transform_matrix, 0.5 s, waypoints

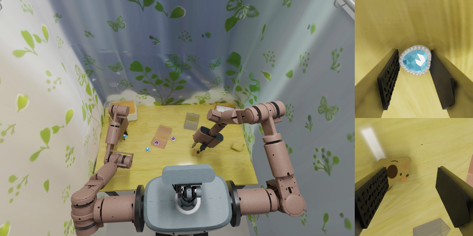R 393 -114 98, -2 37 -93, 29 89 35, 52. L 545 377 12, 0 0 -100, 92 -39 0, 33. Camera -145 39 1278, 55 -3 -84, -5 -100 0
right matrix: -0.956 0.291 -0.024 0.393 0.262 0.890 0.372 -0.114 0.129 0.350 -0.928 0.098; gripper: 0.052
left matrix: 0.393 0.920 -0.003 0.545 0.920 -0.393 -0.005 0.377 -0.006 -0.001 -1.000 0.012; gripper: 0.033

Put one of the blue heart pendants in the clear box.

right matrix: -0.956 0.291 -0.024 0.393 0.262 0.890 0.373 -0.113 0.130 0.350 -0.928 0.098
left matrix: 0.691 0.707 0.151 0.563 0.723 -0.682 -0.110 0.246 0.025 0.185 -0.982 0.065; gripper: 0.028
